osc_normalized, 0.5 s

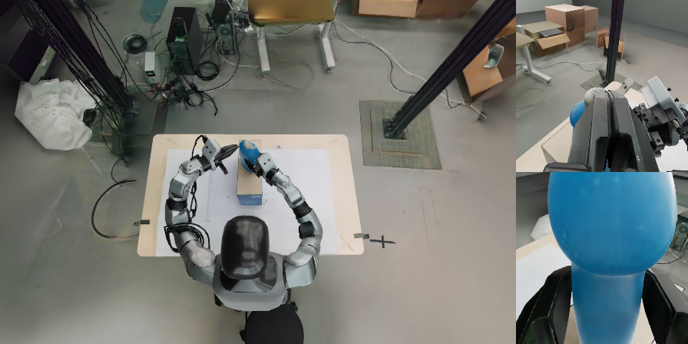R 408 14 263, 68 70 -21, 71 -70 -2, 44. L 379 64 399, 59 -79 -15, -80 -60 -1, 0. Camera -17 -9 1191, 37 0 -93, 3 -100 2

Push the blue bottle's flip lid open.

[0.000, 0.000, 0.000, 0.000, 0.000, 0.000, 1.00, -0.006, 0.010, 0.003, 0.000, 0.000, 0.000, 1.00]
